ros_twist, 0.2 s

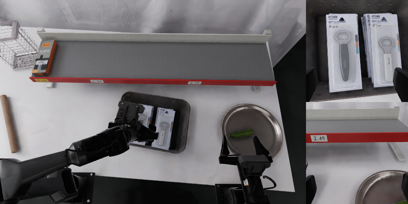R 184 -282 179, 98 7 -20, 7 -100 1, 98. L 206 68 182, 44 -17 -88, -19 -98 9, 89. Camera 1 -5 881, 40 4 -92, 7 -100 -1

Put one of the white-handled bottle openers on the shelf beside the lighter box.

right_twist: {linear: {x: 0.000, y: 0.000, z: 0.000}, angular: {x: 0.00, y: 0.00, z: 0.00}}
right_gripper: {position: 0.098}
left_twist: {linear: {x: -0.015, y: -0.120, z: -0.032}, angular: {x: 0.16, y: 0.00, z: 0.10}}
left_gripper: {position: 0.088}
